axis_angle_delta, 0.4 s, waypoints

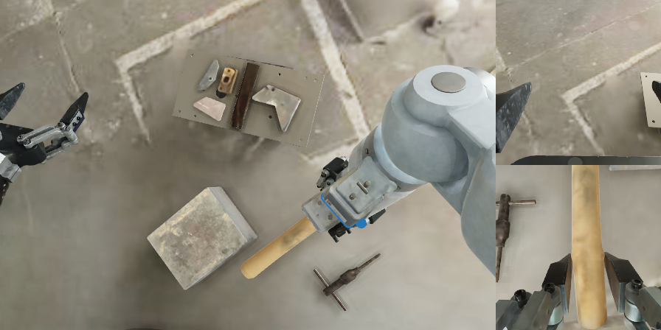R 251 -149 54, -33 39 -86, 76 65 0, 30. L 415 202 212, 79 -14 -59, -16 -99 2, 101. Camera 308 -201 728, 1 25 -97, 1 -97 -25

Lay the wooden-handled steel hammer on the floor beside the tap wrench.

right position: 0.6 -1.4 -2.0; rotation: -0.79 -0.20 -0.58 0.4; gripper: 0.0
